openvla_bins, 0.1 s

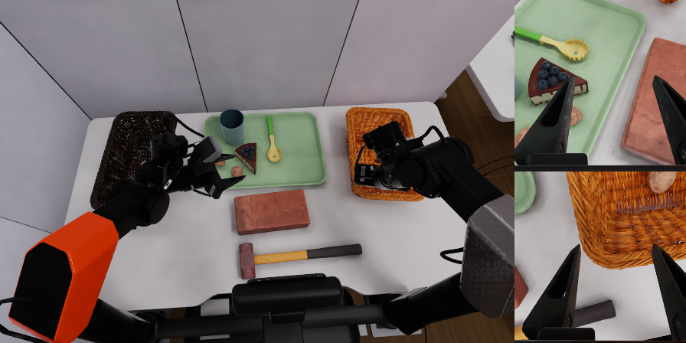R 287 25 680, 11 10 99, 98 14 -12, 53. L -56 -6 667, 81 -19 55, 46 80 -39, 59. Camera 766, 0 -42 -91

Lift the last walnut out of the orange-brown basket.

137 123 132 126 133 141 148 133 132 126 129 132 130 165
